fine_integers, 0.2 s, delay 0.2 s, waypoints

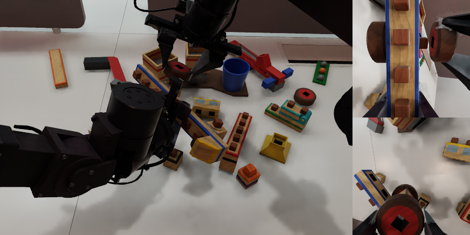R 370 27 184, 10 34 -94, -3 -94 -34, 52. L 292 21 145, 80 -46 -39, 25 -34 91, 31. Camera -74 40 533, 68 -2 -74, 0 -100 2
37021,2689,18431,-27923,687,-1306,5156,29210,2140,14454,18682,8715,7785,3132

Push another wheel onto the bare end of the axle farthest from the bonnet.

37021,2689,18231,-27972,820,-1189,1046,29203,2186,14495,18695,8647,7700,0
